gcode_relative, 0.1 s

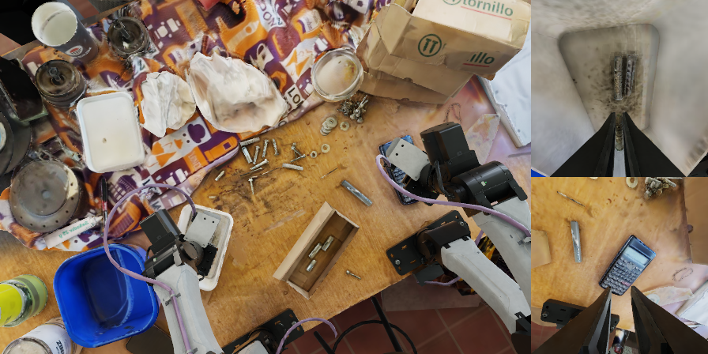R 173 -253 125, 13 -2 -99, 44 -89 8, 25. L 260 250 35, -7 -1 -100, -78 -62 6, 9. Camera 302 45 948, 3 -2 -100, -51 -86 0

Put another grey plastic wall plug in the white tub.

T1 G91 G1 X0.0 Y0.0 Z0.0 A0.0 B0.0 C0.0 S25.3
T2 G91 G1 X-0.1 Y0.4 Z0.1 A-0.1 B-0.1 C0.2 S0.0
